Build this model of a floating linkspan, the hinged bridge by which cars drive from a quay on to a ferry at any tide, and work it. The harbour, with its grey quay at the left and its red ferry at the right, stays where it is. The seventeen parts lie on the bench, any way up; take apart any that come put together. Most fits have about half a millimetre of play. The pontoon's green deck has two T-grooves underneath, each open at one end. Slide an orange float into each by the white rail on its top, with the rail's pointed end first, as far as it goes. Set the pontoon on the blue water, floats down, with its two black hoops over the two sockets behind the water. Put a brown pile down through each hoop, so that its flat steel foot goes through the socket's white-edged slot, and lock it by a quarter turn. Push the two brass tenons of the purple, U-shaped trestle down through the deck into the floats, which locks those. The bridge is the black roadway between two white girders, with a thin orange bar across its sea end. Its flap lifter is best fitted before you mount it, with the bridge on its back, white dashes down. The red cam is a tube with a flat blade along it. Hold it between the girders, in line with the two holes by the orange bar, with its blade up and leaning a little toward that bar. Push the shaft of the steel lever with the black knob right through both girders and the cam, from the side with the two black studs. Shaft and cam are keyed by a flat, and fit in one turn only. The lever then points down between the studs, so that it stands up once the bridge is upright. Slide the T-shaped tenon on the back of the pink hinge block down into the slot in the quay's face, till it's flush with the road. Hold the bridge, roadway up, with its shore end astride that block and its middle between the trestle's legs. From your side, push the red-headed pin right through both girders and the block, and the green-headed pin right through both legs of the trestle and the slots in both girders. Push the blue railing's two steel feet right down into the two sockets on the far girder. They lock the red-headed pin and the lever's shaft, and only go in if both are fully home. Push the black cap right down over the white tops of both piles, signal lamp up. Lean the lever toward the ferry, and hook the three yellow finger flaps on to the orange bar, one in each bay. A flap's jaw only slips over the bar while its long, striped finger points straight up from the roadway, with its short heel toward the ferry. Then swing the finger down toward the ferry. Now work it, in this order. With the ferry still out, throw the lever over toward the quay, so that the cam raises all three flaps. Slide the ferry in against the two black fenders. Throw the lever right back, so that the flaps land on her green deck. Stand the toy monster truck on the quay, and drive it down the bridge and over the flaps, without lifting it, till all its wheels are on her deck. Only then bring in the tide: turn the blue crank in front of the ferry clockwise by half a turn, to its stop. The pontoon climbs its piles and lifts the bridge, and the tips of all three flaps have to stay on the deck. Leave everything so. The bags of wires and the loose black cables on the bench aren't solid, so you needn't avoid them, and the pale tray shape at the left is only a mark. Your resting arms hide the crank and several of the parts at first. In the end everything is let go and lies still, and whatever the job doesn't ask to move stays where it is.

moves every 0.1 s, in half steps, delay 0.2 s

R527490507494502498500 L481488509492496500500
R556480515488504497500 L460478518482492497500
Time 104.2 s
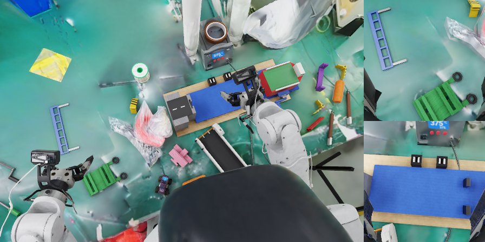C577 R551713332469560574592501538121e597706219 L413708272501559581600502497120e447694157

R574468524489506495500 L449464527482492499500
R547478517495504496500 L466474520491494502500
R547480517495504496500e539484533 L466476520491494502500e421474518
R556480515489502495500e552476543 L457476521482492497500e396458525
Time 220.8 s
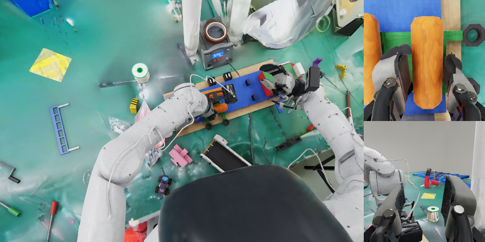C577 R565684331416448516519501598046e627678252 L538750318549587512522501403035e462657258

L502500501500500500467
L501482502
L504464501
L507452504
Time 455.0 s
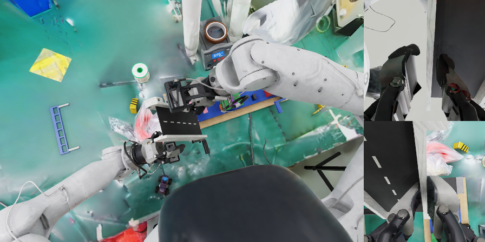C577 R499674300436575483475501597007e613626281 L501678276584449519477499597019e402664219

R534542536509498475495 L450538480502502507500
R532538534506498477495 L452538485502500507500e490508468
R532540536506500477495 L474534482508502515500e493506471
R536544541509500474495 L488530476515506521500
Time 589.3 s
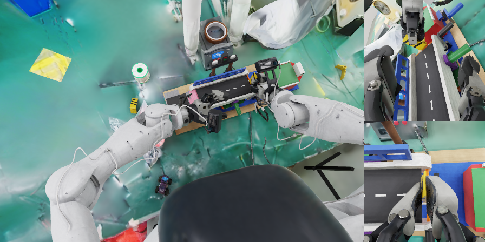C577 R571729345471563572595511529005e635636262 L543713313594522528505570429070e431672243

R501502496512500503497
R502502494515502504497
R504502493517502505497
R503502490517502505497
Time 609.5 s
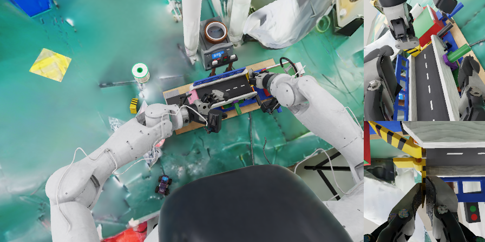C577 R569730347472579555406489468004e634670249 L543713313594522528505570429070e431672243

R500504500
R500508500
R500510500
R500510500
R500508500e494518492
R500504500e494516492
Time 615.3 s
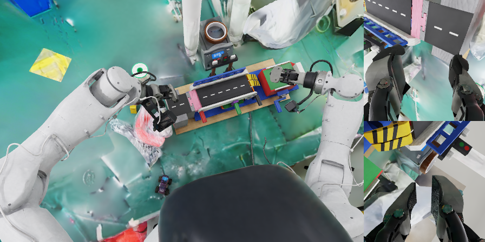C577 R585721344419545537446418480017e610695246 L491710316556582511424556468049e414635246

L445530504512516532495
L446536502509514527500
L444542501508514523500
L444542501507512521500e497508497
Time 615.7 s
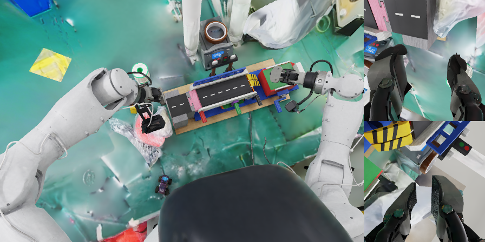C577 R585721344419545537446418480017e610695246 L479716317538592513410540481044e414632246

L444544501508512523500e499508498
L446548502508512523500
L461538500505510518500
L462540502507510521500
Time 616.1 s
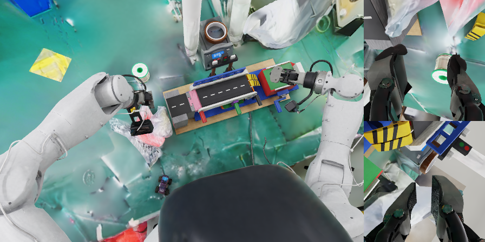C577 R585721344419545537446418480017e610695246 L467725318524596517404525492044e414632246

L458542503510512524500
L465536499505510518500
L476532498503508513500
L479528501503506511500
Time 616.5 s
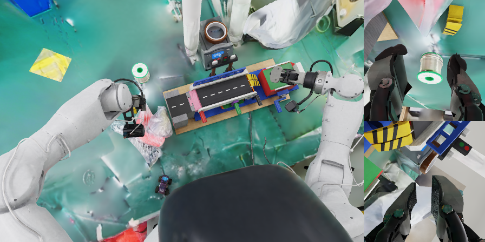C577 R585721344419545537446418480017e610695246 L459732318511597520401512500044e415632247

L480526499504504509500
L484522500502504507500
L486518498500502506500
L490514499501502504500
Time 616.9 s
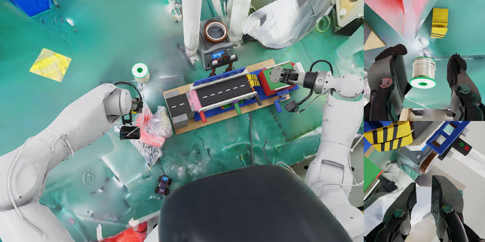C577 R585721344419545537446418480017e610695246 L455737319506597523400505503044e416634247

L490512499
L490512499501502504500
L490512499
L492512500501502504500
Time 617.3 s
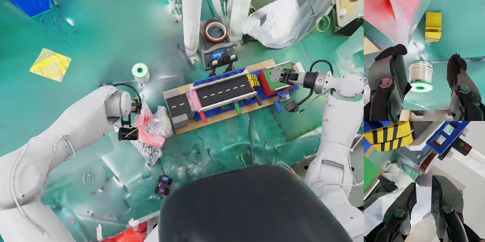C577 R585721344419545537446418480017e610695246 L453739319503597523400502504044e416634248

L494510500
L498506499
hold
hold
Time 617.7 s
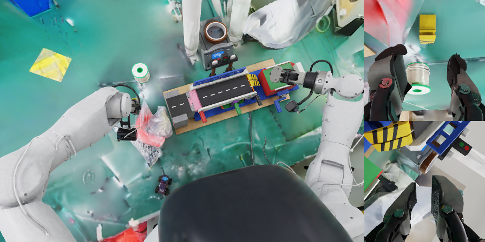C577 R585721344419545537446418480017e610695246 L452741319502597524400501505044e417636248

hold
L501522504500502500500
L500544506501504502500
L499550504
L501546504
L500540508
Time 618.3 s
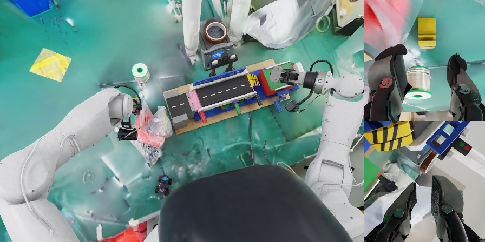C577 R585721344419545537446418480017e610695246 L452747320501597524400500507044e419639249

L500538508
L498528506
L499522504
L499512502
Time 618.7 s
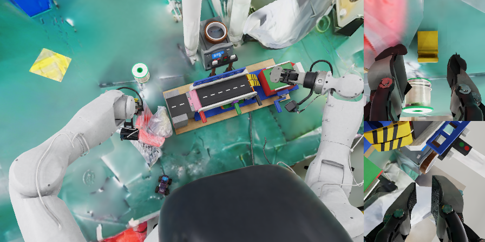C577 R585721344419545537446418480017e610695246 L452754322501597524400500507044e422644251

L500504500
L500500500500500500460
L500500500500500500460
L500500500500500500470
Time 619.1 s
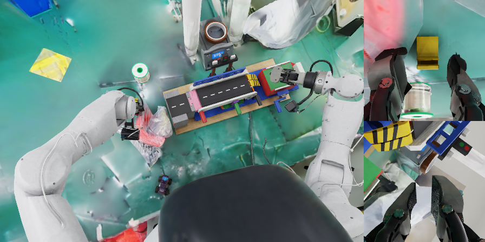C577 R585721344419545537446418480017e610695246 L452756322501597524400499507031e423645251

L500500500500500500477
L500500500500500500477
L500500500500500500477
L500484500
L500470500
L498460501
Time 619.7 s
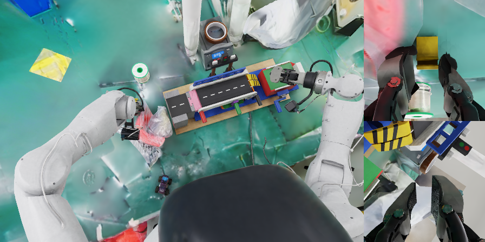C577 R585721344419545537446418480017e610695246 L452755321501597524400500507025e423644251

L499460502
L501474502
L501490502
hold
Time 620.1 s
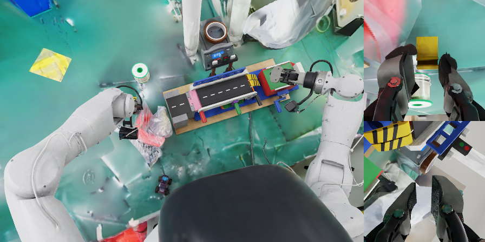C577 R585721344419545537446418480017e610695246 L452749322501597524400499507025e421641250

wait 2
R479496492508498486500 L512480485504502485490
R459492485518496472500 L524460471508504469490
R450488480522490467500 L525452468512506462490
R454492479520488466500 L527454468512506462490
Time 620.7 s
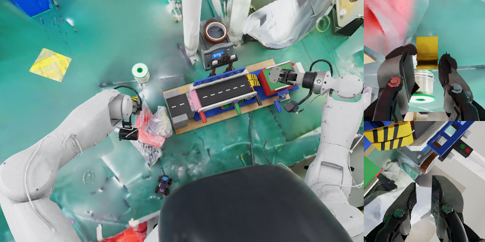C577 R582720343423550540438426475017e610696243 L454745319511596527401509509025e415639246

R459492483520488466500 L528452464512506464490
R459492483519486468500e534490476 L531448463512506464490
R459492483517482467500e544480483 L530452465512506464490
R464496480516480465500 L525458470512506464490
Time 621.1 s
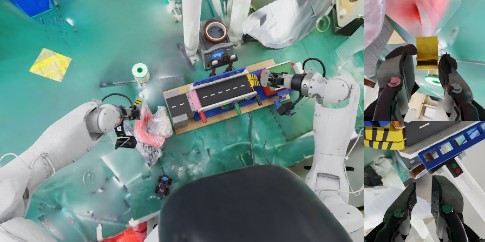C577 R573718340433561542426446460017e611698238 L460735312537586534407534516025e403637234

R456492480517480469500 L526454466512506464490
R451488480516478471500e534476503 L527448462512504464490
R466492487509486482500e540470505 L519468474508502479490
R467494483510484480500 L516476479506504479490
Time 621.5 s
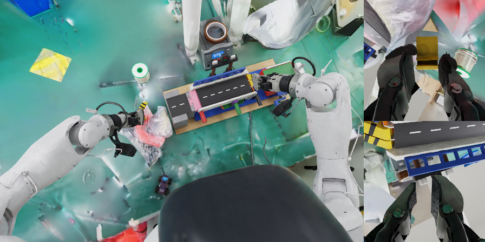C577 R565717337442570541423469445017e617695237 L466725306560570539420555524025e396638224

R452490479513478475500 L523464477510506470490
R440484477514470473500 L522458467512504464490
R444484478513470475500e523464537 L527452462512506464490
R451484482513470477500e526458540 L527454462512506464490
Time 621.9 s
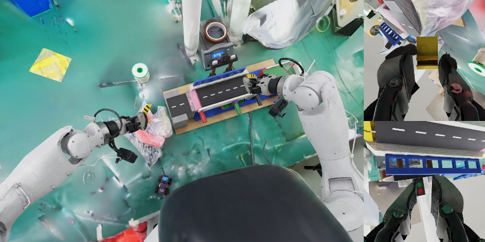C577 R557715333449576539428486433017e621690240 L470718301574554541433568531025e393639217

R457488482513468475500 L524456467512506464490e493522471
R457488484511466476505 L524460465510506465490
R457486484510464480505e504468545 L524456467511506466490
R453484483511464484500e504464547 L514474479508504479490
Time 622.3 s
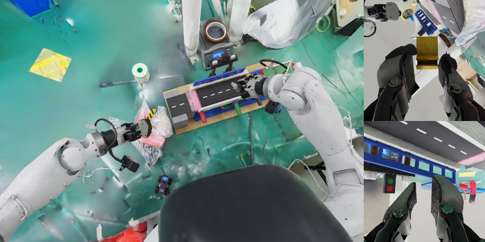C577 R548713329454582534444503417019e623685248 L476708293587529541454580540025e392642211

R453486481509464482500 L504496493502500494490
R444484478509464484500
R435480478508462488500e480476550
R439484479506460491500e486466550
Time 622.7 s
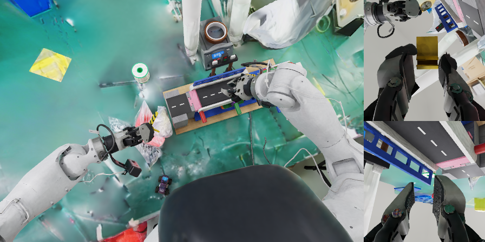C577 R539711326456586528468514406022e621680256 L478705291589520540462582543024e391644210

R448486484506460491500
R457488484504462493500
R457488484504462495500e483470539
R460488487503462497500e489462539
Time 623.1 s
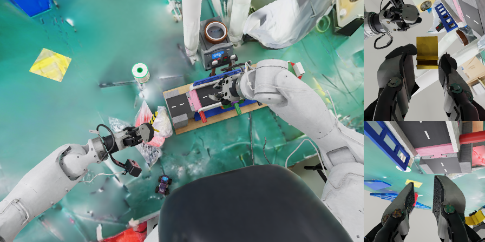C577 R528708321455587518497519402022e617676265 L478705291589520540462582543024e391644210

R464490488502462499500
R462490488501462502500
R455488482501460504500e481470532
R451486482500462506500e480464534
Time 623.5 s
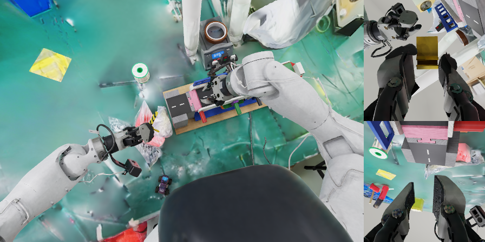C577 R520706318452587506525520405022e613670272 L478705291589520540462582543024e391644210

R451486482500462506500
R447488481499462510500 Le500508492
R453488483501464511500 Le500508492
R471492492501462511500e486338542
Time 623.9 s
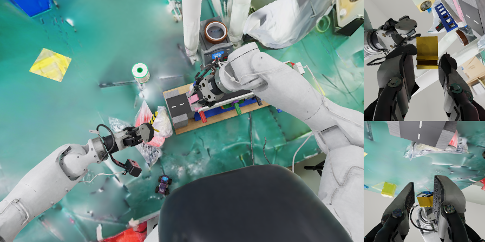C577 R507703313445583491548523415022e609660278 L478705291589520541462582543024e391644210

R476492496501462513500e468360533
R477492494500460516500e458400526
R475492493501458519500e453442520
R474494491501460521500e454478516
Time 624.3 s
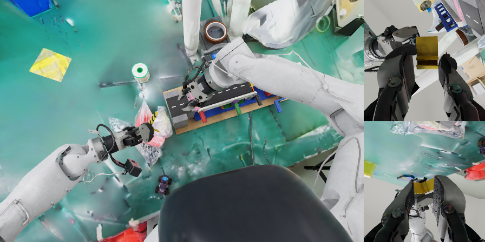C577 R500701310440577477564529429022e605641285 L477705291589520541462582543024e391645209

R472494488498462524500
R470496488498470524500
R472498490497476520500
R480500490498482514500e460486510
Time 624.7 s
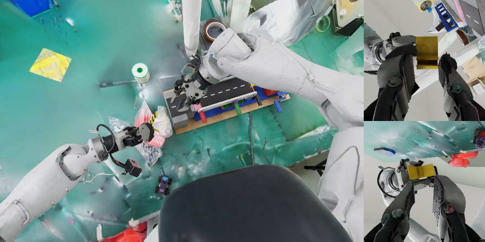C577 R495698308437568462574539446022e598636288 L478705291589520541462582543024e391645209

R483502495499488510500e467480508
R488502497500490506500
R488498497500492508500
R489500495500492508500
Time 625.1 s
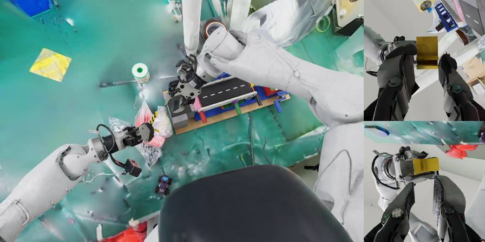C577 R490697306435560453576547455022e591635290 L478705291589520541462582543024e391645209

R491502494498494506500
R489502493498494506500e481494503
R489500495498492506500e479494502
R495502496501494504500
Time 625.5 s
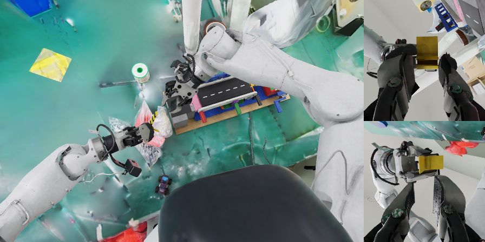C577 R488697305434556450575552458022e588636290 L478705291589520541462582543024e391645209

hold
hold
hold
hold
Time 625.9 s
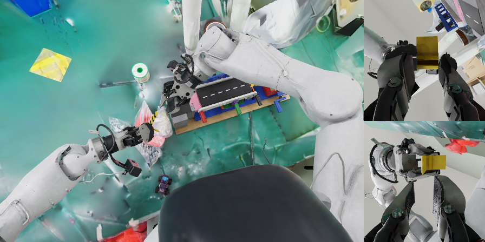C577 R487697305434555448575553460022e585635290 L478705291589520541462582543024e391645209

R488510491501496496500
R474520482504492495500
R478516483504494495500
R485516488
R485516488502498499500
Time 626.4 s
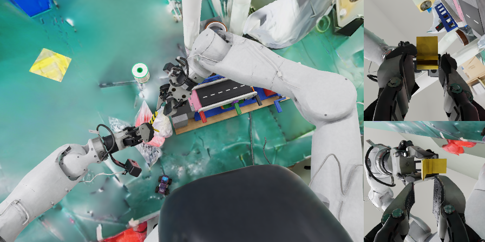C577 R483699302437557447578552464022e582636291 L478705291589520541462582543024e391645209

R485514486
R487512486
R489510489
R489508489
